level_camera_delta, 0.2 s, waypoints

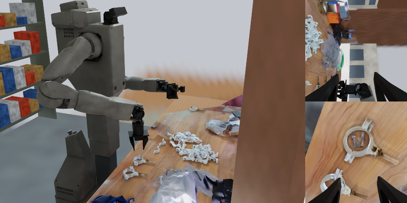R -74 783 1413, 0 100 1, 98 0 18, 48. L 160 626 1849, 39 0 -92, -1 -100 0, 49. Camera 883, 0 34 94, 100 0 0

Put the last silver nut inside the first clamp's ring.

R503488489499500500502 L500500500500500500501
